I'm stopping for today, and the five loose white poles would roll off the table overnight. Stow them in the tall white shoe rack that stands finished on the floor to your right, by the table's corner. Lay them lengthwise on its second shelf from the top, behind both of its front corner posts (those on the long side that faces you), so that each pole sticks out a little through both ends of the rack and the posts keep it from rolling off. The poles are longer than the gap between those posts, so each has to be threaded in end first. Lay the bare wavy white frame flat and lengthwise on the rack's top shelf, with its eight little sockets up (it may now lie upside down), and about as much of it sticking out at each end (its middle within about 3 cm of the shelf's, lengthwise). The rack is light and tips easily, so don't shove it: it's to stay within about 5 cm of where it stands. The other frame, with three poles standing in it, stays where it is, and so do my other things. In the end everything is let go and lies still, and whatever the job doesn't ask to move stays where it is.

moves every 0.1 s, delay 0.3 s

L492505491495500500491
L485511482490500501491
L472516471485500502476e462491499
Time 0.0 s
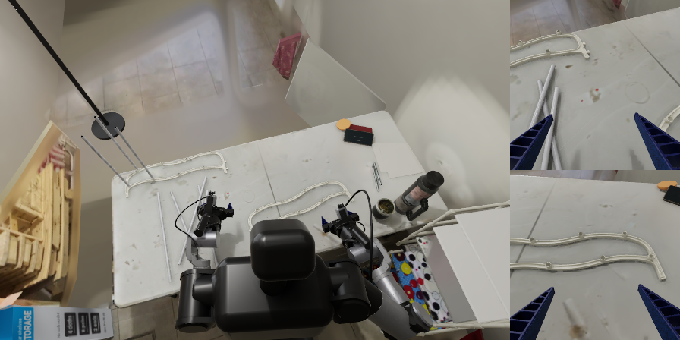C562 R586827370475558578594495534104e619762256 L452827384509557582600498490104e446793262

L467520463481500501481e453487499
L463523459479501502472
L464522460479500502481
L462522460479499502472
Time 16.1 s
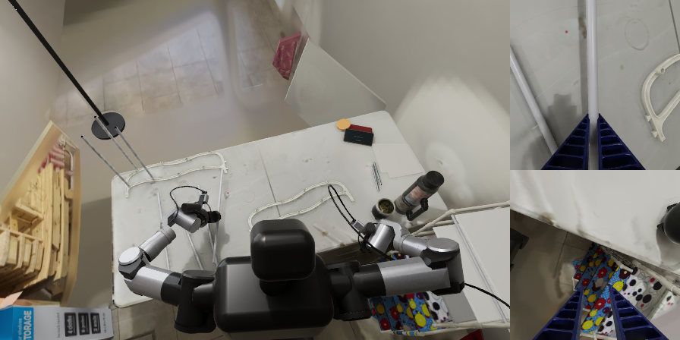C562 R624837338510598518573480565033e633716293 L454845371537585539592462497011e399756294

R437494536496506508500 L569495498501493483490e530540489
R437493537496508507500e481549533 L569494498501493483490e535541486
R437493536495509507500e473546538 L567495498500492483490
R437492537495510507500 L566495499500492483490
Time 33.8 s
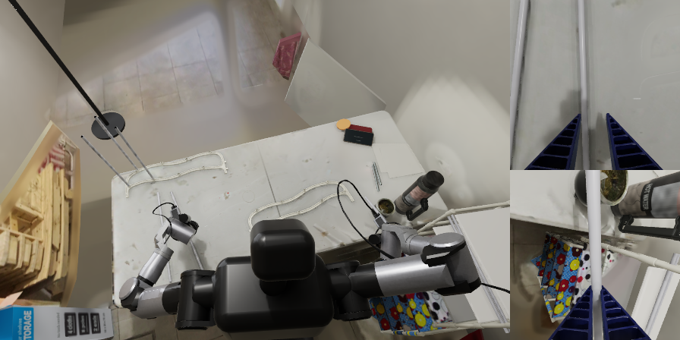C562 R654812336546582533571443541011e627694290 L412847354486594532589497546033e401767273

R562505468506503485490
R553506462504503487490
R546504457503504490490
R537503453501505493490
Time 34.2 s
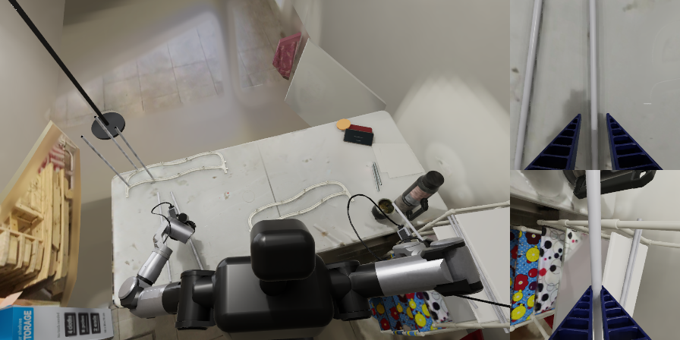C562 R680809326563566541559425531011e629698288 L409847354484594531589500547033e400766274

R532502452500505495490
R530501453501504496490
R530500453500505495490
R531500467500509496490
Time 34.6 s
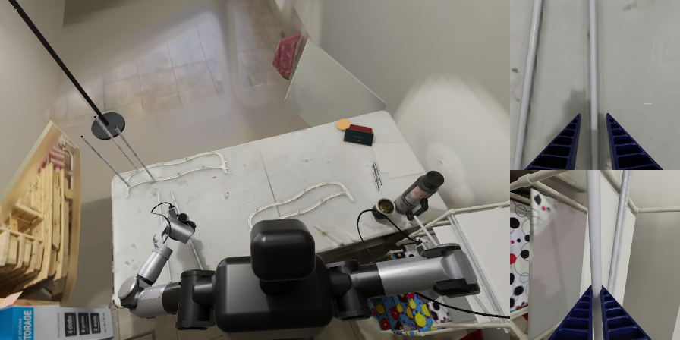C562 R698811311573556540551417523011e633707287 L409847354484594531589500546033e400766274

R531501483500512497490
R528501507501512498490
R523502522501511499490
R514502536502506499490
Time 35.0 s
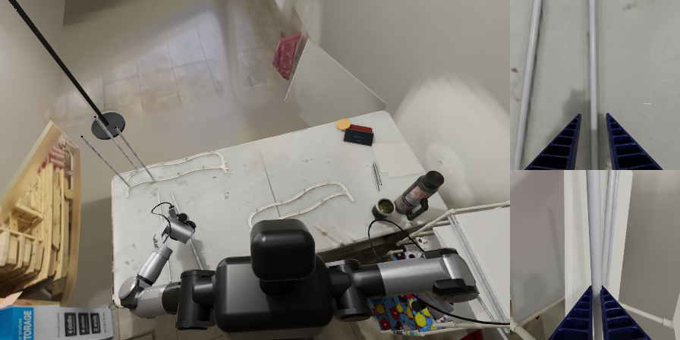C562 R711812295580552531549414517011e634713285 L409847354484594531589500546033e400766274

R506504540
R501507535
R501507528
R500506517
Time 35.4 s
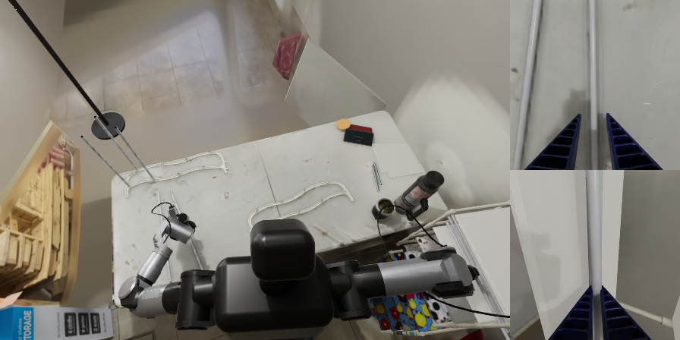C562 R719812303584550521549413511011e634716287 L409847354484594531589500546033e400767274

R499505509
R499503503
R500501502
hold
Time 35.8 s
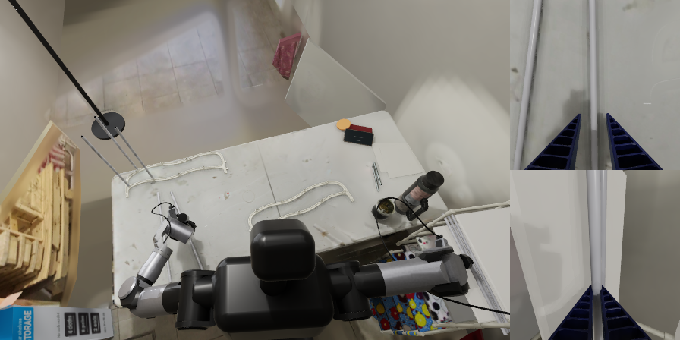C562 R719815312584550522549413510011e634719289 L409847354484594531589500546033e400767274

hold
hold
hold
hold
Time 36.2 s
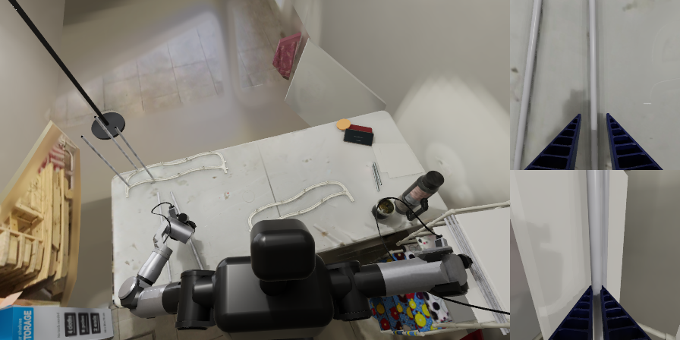C562 R719815313584550522549413510011e634720289 L409847354484594531589500546033e401767274

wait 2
R500500500500501500514 L499512500
R500500500500501500509 L499523500
R488499501500500500506 L499532498
R477498500 L499535499
R460498500 L499525498
R449497500500500502500 L499512498
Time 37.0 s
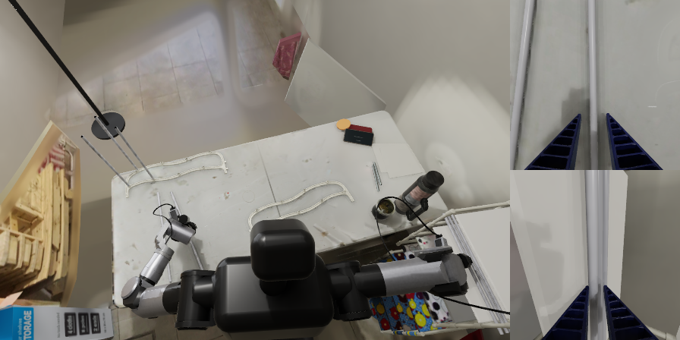C562 R718815313584550521549413510020e634720289 L409853354484594531589499546033e402769274

R440513509495496509505 L499503501500500501467
R438525516491492515505 L500502501499500500467
R439532524489488520509 L500501500499500500481
R440534526488487522507 L499500499500500500490
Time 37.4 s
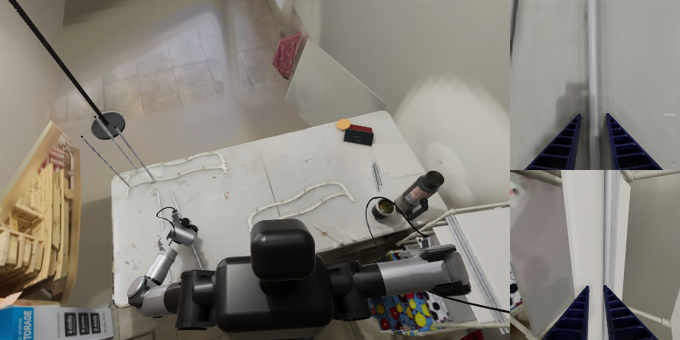C562 R701815313583552521550414512020e634715289 L409862354484594531589500546027e405772275

R438529528490487521507 L499490499500500500490
R435525529492487521500 L499480499500500500490
R434517529494486521500 L509465504501501498490
R432512529496486521500 L519458506502502496490
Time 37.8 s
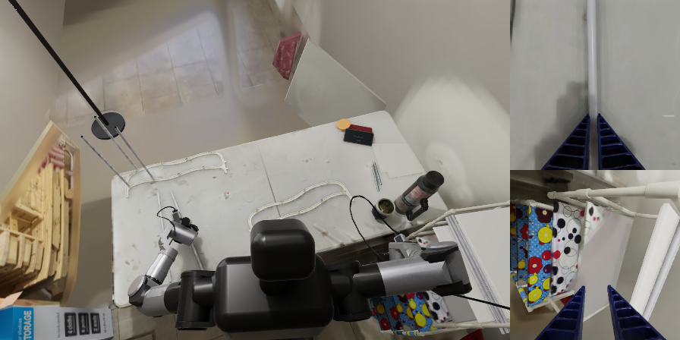C562 R676828321562576522567435536030e633712290 L409861354484594530589500546011e405772275

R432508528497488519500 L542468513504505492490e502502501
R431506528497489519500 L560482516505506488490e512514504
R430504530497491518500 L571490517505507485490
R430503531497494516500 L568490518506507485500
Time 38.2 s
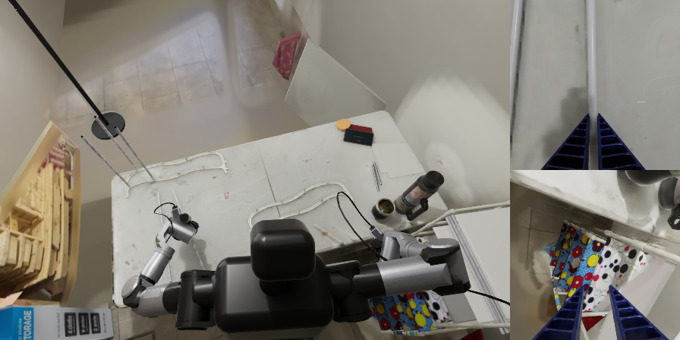C562 R648835330533592522573461556033e633711292 L415849355489594532590496544011e402769275

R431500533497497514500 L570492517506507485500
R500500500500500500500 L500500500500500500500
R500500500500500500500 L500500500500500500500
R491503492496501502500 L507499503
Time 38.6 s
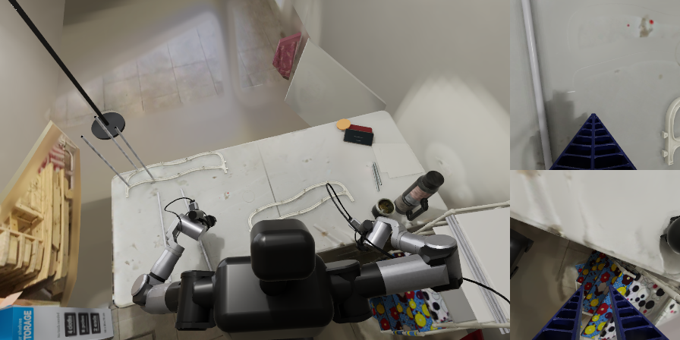C562 R619837340507598518574483565033e633715295 L442844363511591540590474535000e408774277

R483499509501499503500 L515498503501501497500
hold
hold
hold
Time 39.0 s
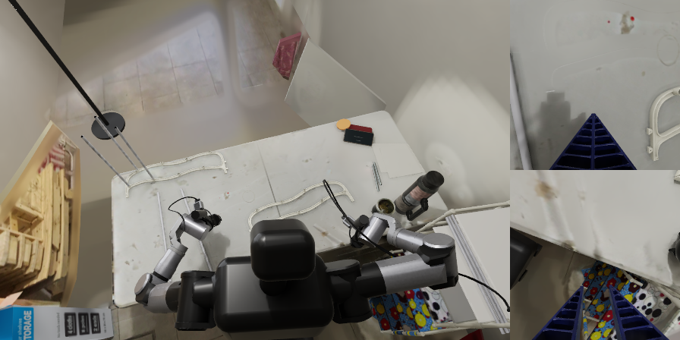C562 R616837342505598518574485566033e632717297 L446844364514590540590471533000e409776278

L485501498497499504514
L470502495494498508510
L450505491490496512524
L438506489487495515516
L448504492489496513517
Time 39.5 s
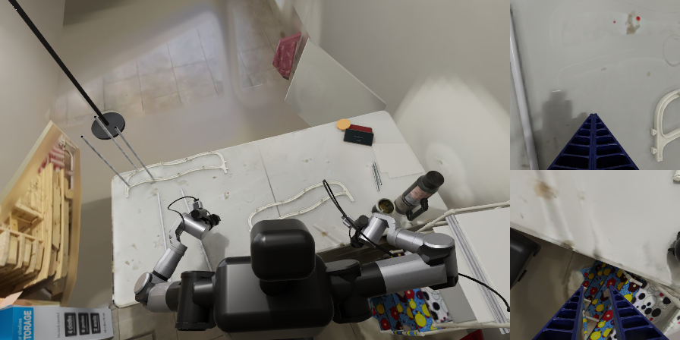C562 R616837342505598518574484566033e632717297 L443845363510592538591476535007e409775280

L466503495493498509508
L485502497497499504500
L494501499
hold
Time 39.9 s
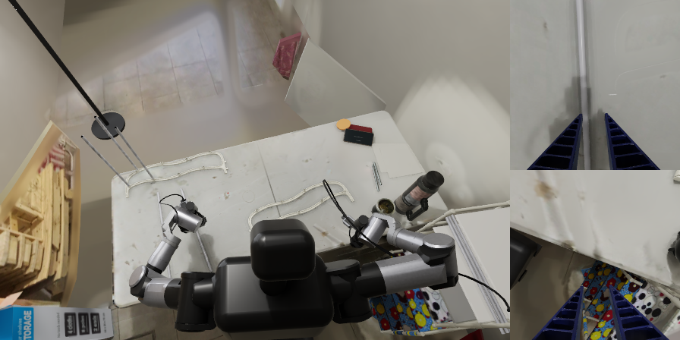C562 R616837342505598518574484566033e632717297 L422846358492597523591497542032e405771284

hold
L499509499
L499518499
L500530497
L499536498498499500500
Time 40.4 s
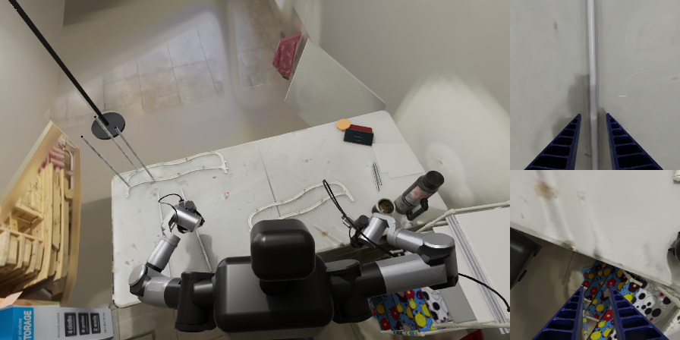C562 R616837342505598518574484566033e632717297 L420847358490597521591500543033e405771285

L499528496
L499515499
L499507500
L500505500
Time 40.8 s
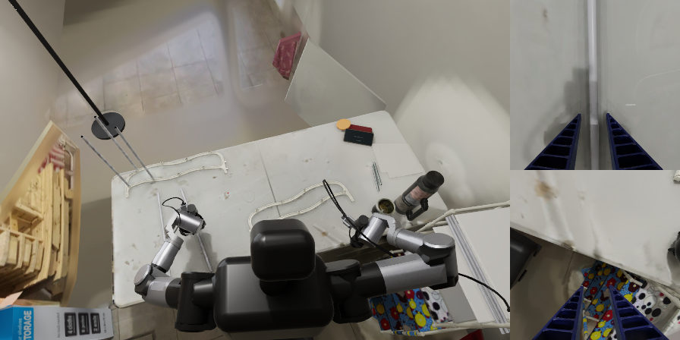C562 R616837342505598518574484566033e632717297 L420859358490597520590501543033e409774285

L500503500
hold
hold
hold
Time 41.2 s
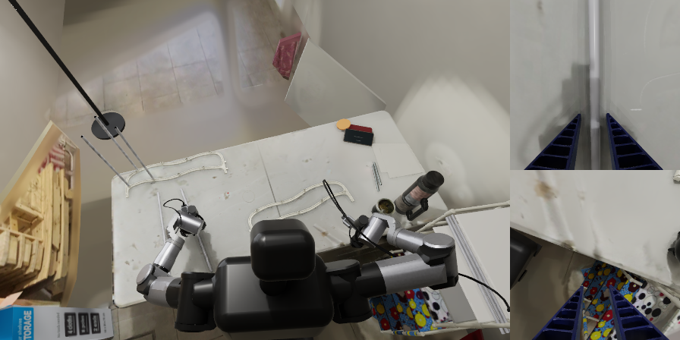C562 R616837342505598518574484566033e632717297 L420862357490598520590501543033e410775286

hold
L501501500
L501501500500500500467
L501501500500500500467
L499501499500500500480
L499501499500500500491
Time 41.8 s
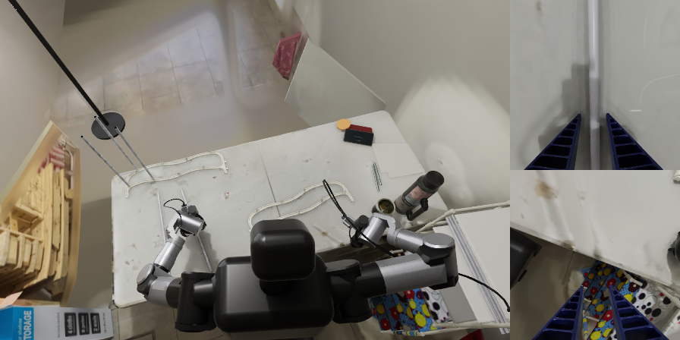C562 R616837342505598518574484566033e632717297 L420862358490597520590501543027e410775286

L499501498500500500491
L499501498500500500491
L499493498
L499485498
L502471502
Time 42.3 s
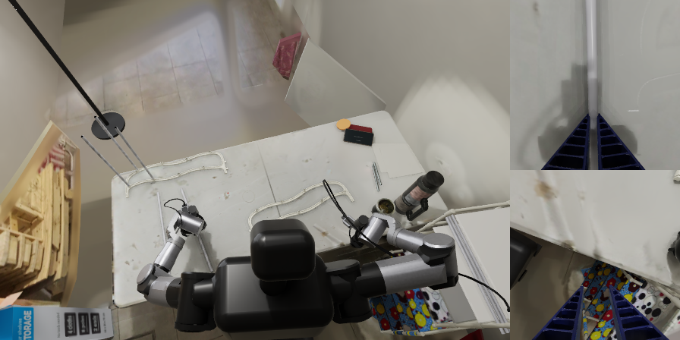C562 R616837342505598517574484566033e632717297 L420862358490597521590500543011e410775286

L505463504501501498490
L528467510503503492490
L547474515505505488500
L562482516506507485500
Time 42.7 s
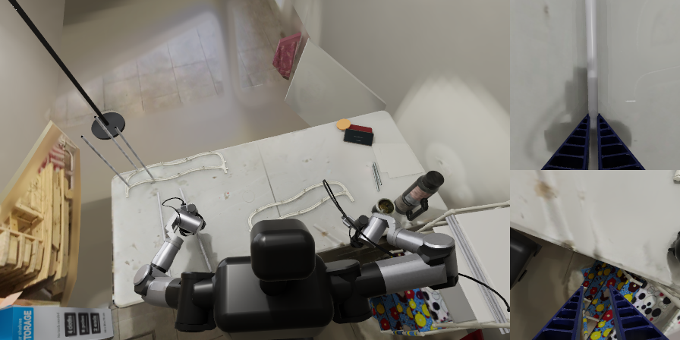C562 R616837342505598517574484566033e632717297 L421855357491598519590500543008e408773285

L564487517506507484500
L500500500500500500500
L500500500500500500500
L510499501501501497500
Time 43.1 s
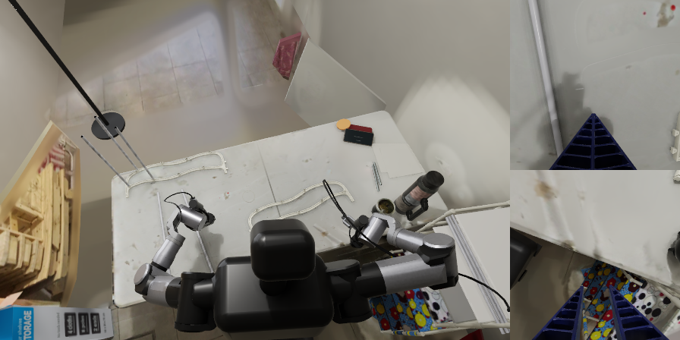C562 R616837342505598517574484566033e632717297 L440846362509596526592482535000e408773286

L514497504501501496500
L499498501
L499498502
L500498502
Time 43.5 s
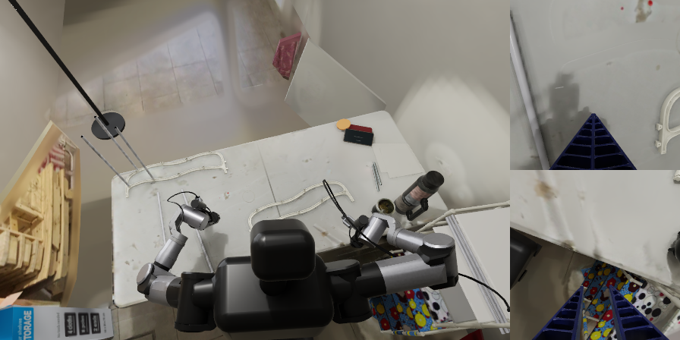C562 R616837342505598517574484566033e632717297 L444846363513596526592478534000e410775287

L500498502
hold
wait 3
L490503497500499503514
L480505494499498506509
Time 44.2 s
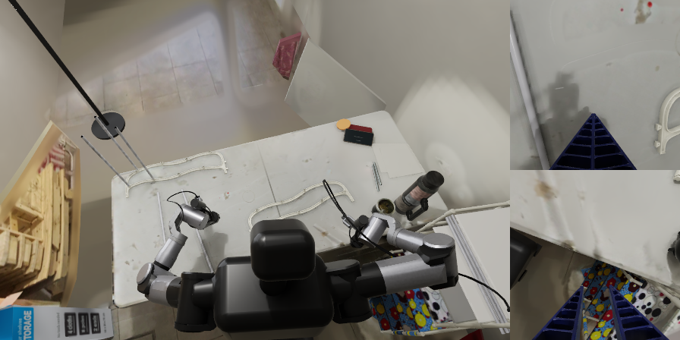C562 R616837342505598517574484566033e632717297 L444846363513596526591478534000e410774287

L466510490497497509519
L458512488497496511512
L456519487497495512520
L461523487496495511513
L478527491497497506507
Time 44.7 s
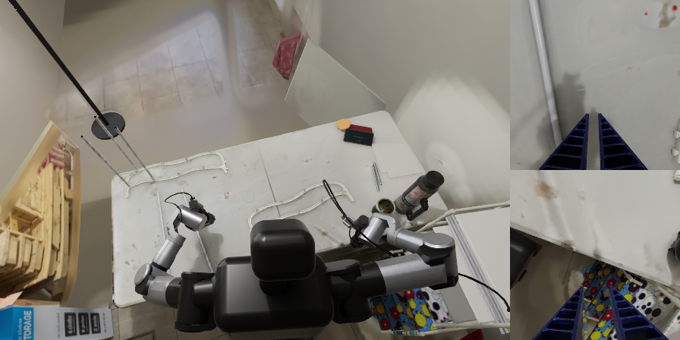C562 R616837342505598517574484566033e632717297 L434848361503597525592488538018e408773286

L493529496
L501522497
L500512497
L500505499500500500466
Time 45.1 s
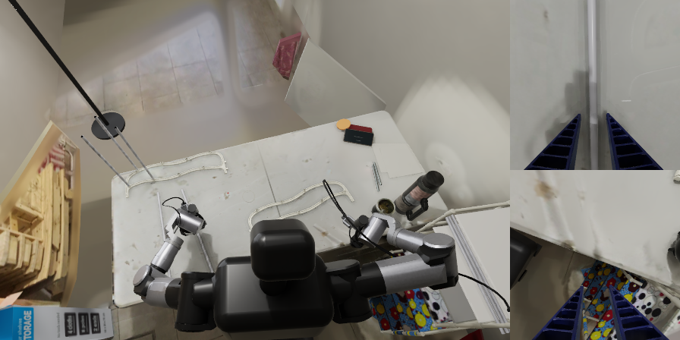C562 R616837342505598517574484566033e632717297 L421857357490597521590500543034e408773285

L501503499500501500466
L500502499500501500480
L500502499500500500490
L500492498500500500490
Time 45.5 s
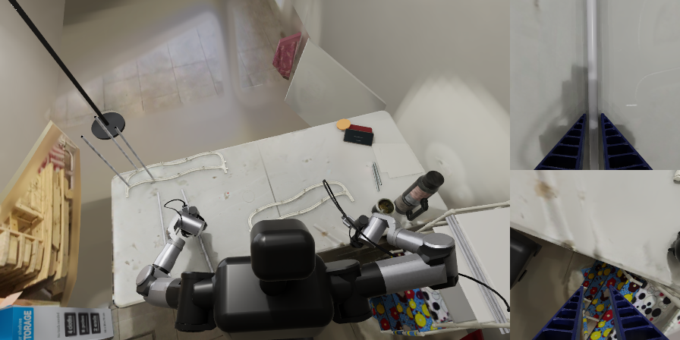C562 R616837342505598517574484566033e632717297 L421861357490597521590500543016e410775285

L500481498499500500490
R485499508499502502500 L510466504501501498490
R471497515498504503500 L521457508503502495490e496496501
R449495530497506506500 L545467514505505489490e505504502
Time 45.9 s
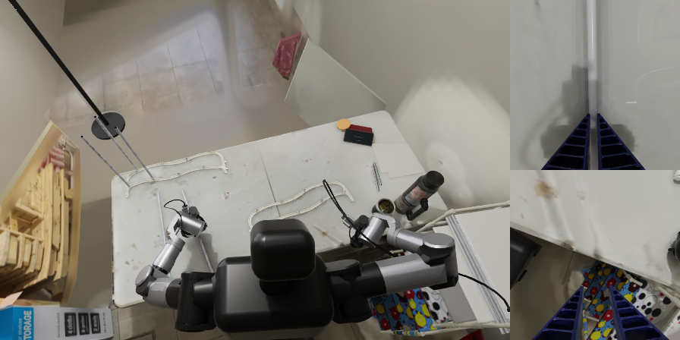C562 R616837342505598517574484566033e632718297 L421859356490597520590500543011e409774284

R437494536496508508500 L563482518506507484490
R431492542497508509500 L571489518506508481490
R433492540496508508500 L570489518506507481490
R433492540496508508500 L570491515506506482490
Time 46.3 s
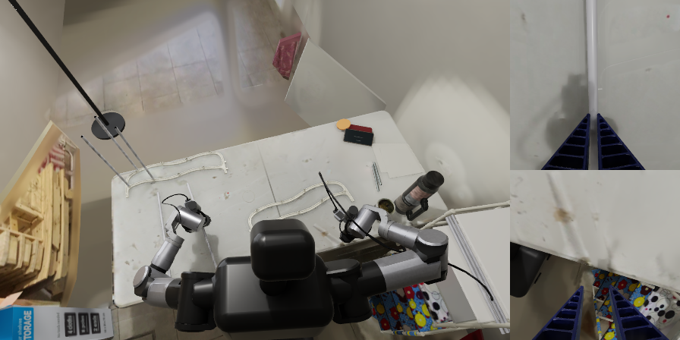C562 R601836347501599511579492560033e630725304 L434846360502597524591488539011e409774285

R433492540496509508500 L571493513506505482490
R434492540496509508500 L572495508506503482490e530521497
R434493539496509508500e455527537 L572495505506501482490e533521494
R434493538496509508500e450523534 L572496502505500481490
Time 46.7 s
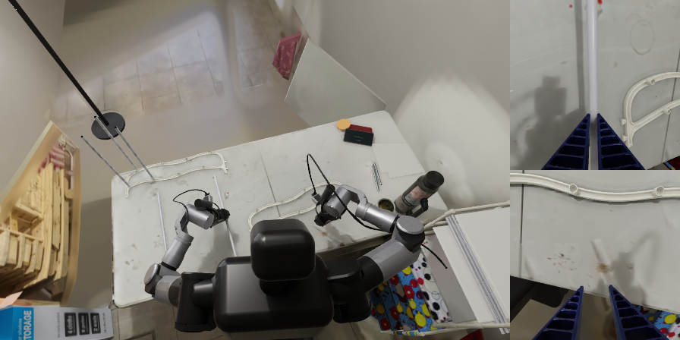C562 R573834361491599504586506550033e619739319 L463842368530590532588461527011e417780288

R434493537495509508500 L571498500505500481490
R452494529496507505500 L572499496504499481490
R468495520498505504500 L572499495504498482490
R487498510499503502500 L571499495504497482490
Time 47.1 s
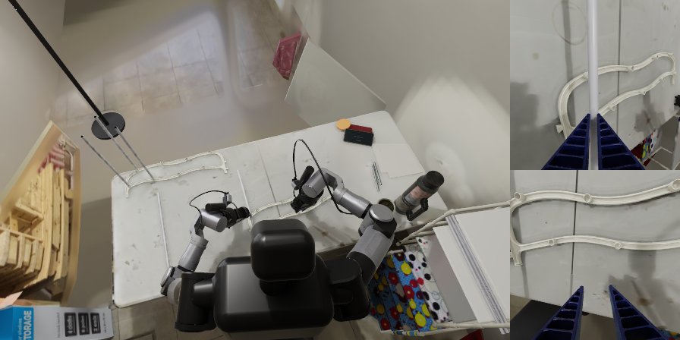C562 R544831375480598498590519539033e601748333 L493840372553575540574436521011e430787286

R495499503 L570500494503497482490
L552501494502498487490e516502502
L534501496501499492490e503499508
L514502499501501497490
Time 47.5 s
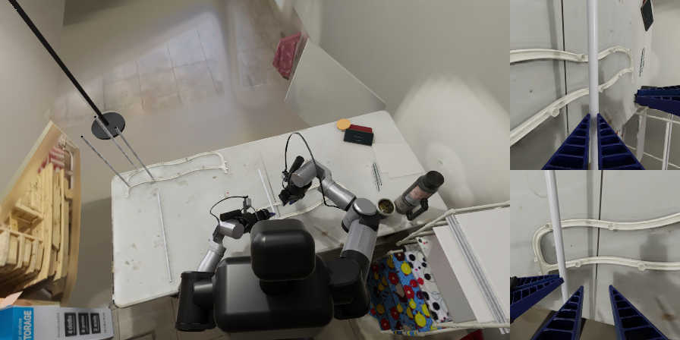C562 R533830381476597497591524533033e590750339 L523838372569555548554417517011e443792283

L506501499
hold
hold
hold
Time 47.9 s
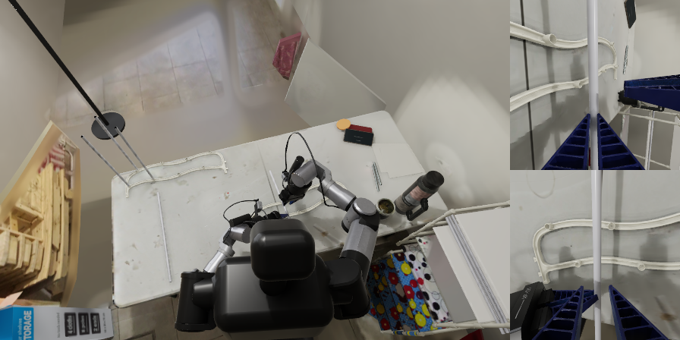C562 R533830381476597497591524533033e590750339 L535838372574546549545412516011e447793284

R497510501 L500500500501500500506
R494520502
R495525501500501499494
R496525500500501499494 Le489497508
R498517499500500500494 Le486496510
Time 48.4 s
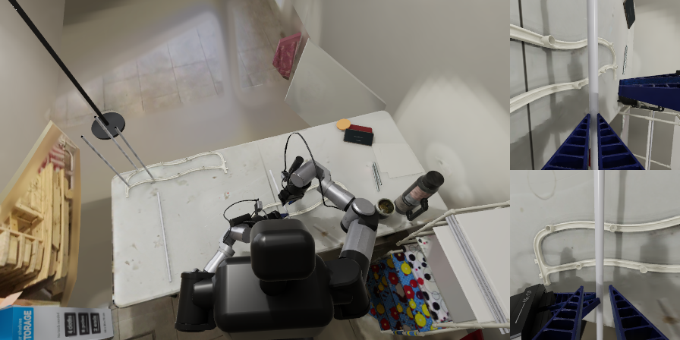C562 R532832381475597497591525532033e588751339 L535838372574546550545412515011e447793285

R500510499
R501504500500500499473
R500503500500500499474
R499501499500500500487
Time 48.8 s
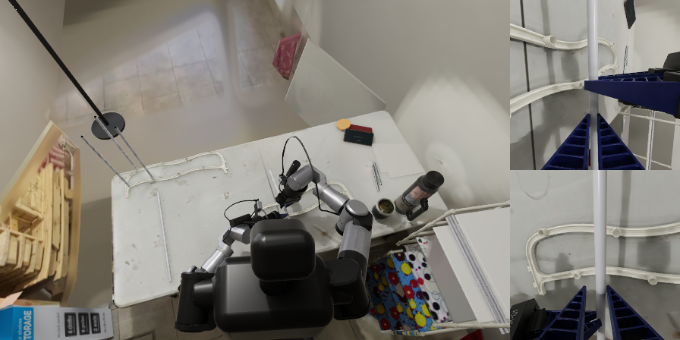C562 R530840381475597497592525532026e585754339 L535838372574546550545412515011e444792286

R499500499500500500489
R499500499500500500489
R499500499500500500489
hold
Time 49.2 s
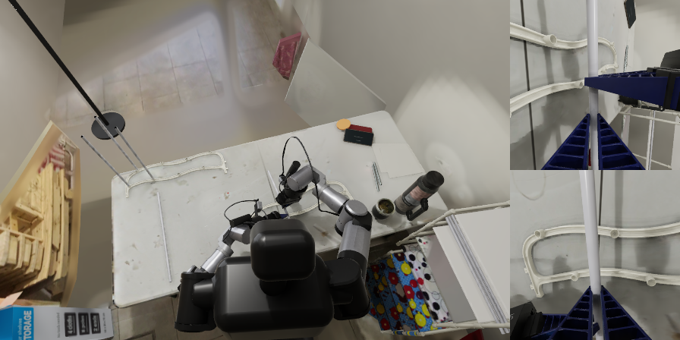C562 R530841382476597498592524532012e584755338 L535839372574546550545412515011e444792286

hold
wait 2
L500499500500500500524
L500499500500500500524
L500501499500500500515
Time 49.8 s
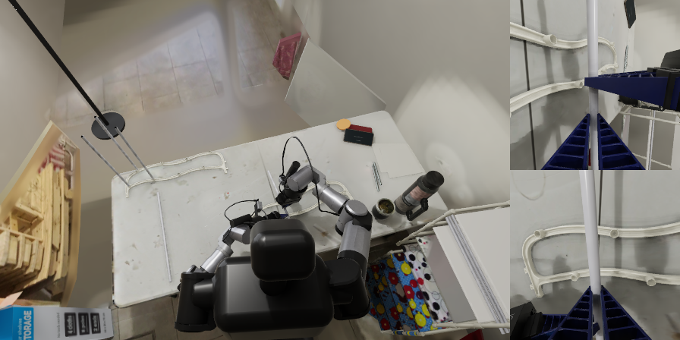C562 R530841382476597498592523532012e584755338 L535839371574546549545412515011e444792287

R502501501
R502501501 L500502499
hold
hold
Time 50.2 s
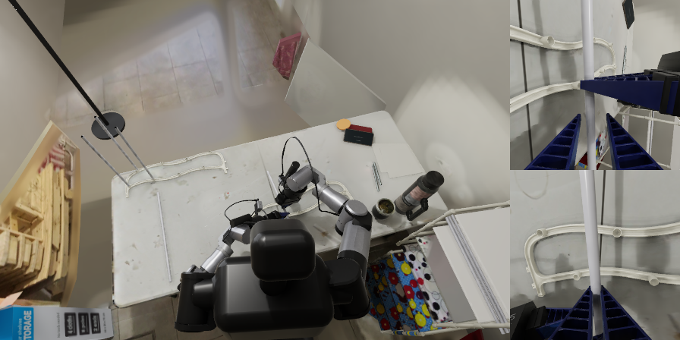C562 R530841381475597497592524532012e585754338 L535838372574545550544412515034e443792286

R515497494501498498490 L490495493
R529494488501497497490 L480489487
R548490479502495494490 L460486485499500503500
R558487472503493492490 L446485484499500506500
R563486469504492491490 L435493490499500510500
R562485469504492492490 L432501494497500513500
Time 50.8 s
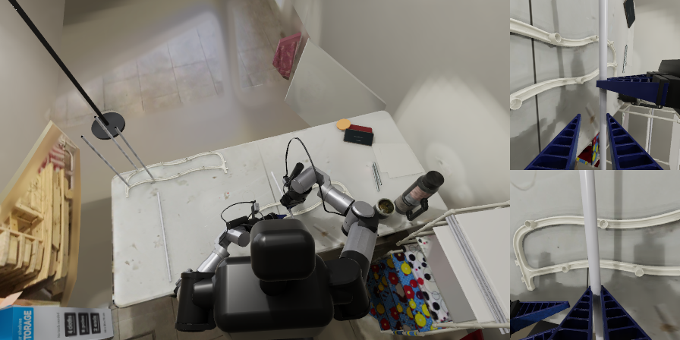C562 R539839379479598499592520535012e593753336 L529836368574547549545412516034e438791282

R563485470503493492490 L429504497497500514500
R562485471504493492490e538476463 L430504497497500514500
R562485472505494491490e534473461 L429505496496500514500
R561485471504495490490 L429505496496501514500
